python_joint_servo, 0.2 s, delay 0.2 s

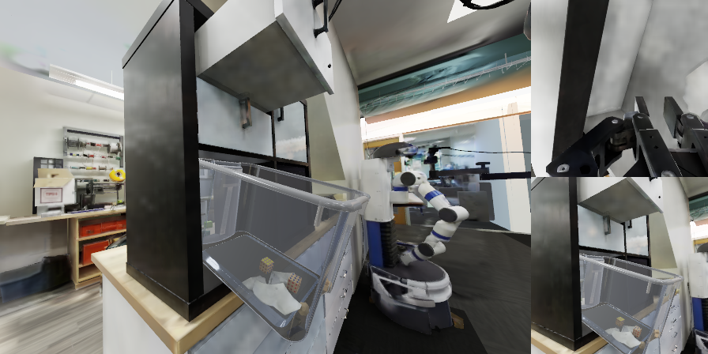R joints 3 16 -3 -44 6 112 -104, 724 32 660, 78 9 -61, -59 -21 -78, 23. Camera 442 428 243, 57 -82 4, -82 -57 -6
arm.servo_j([0.053, 0.277, -0.046, -0.772, 0.102, 1.961, -1.821])
arm.gripper.move(0.023)

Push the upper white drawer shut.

arm.servo_j([0.056, 0.284, -0.052, -0.756, 0.107, 1.951, -1.820])
arm.gripper.move(0.022)
